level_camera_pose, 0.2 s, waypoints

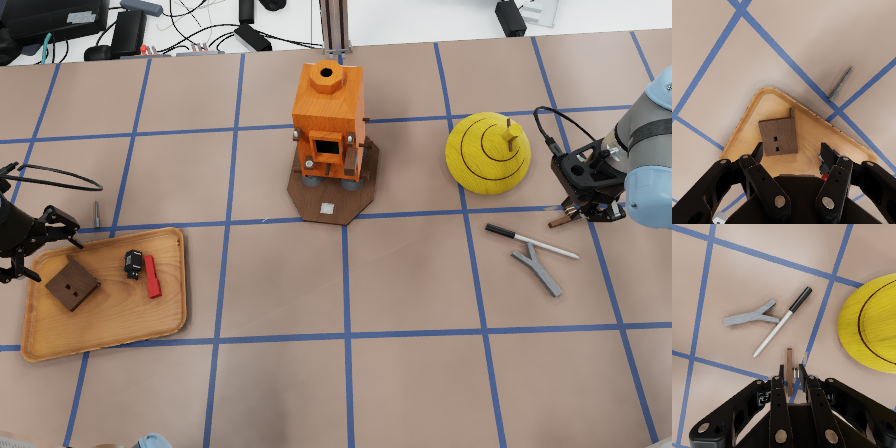R 400 730 362, 0 100 0, -32 0 95, 26. L -555 732 276, 12 99 -10, 72 -2 69, 87. Camera 798, -5 91 42, 100 5 0
R600682341500600500468500595026 L361683319512599490572498569087

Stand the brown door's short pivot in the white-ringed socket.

R600682340500600499468501595026 L361683317512599489569499573087
